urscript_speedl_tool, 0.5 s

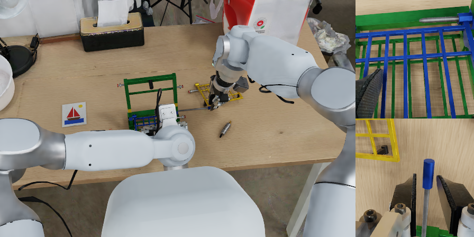R 105 964 815, -18 97 15, 18 18 -97, 17. L -45 965 737, -12 69 72, 99 1 16, 80. Camera 1037, 0 78 62, 100 0 0

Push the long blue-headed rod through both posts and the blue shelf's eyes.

speedl(in_tool([0.004, 0.001, 0.008, 0.00, -0.49, 0.00]), a=5) # right
rq_move(211) # right
speedl(in_tool([0.000, 0.000, 0.000, 0.00, 0.00, 0.00]), a=5) # left
rq_move(151) # left
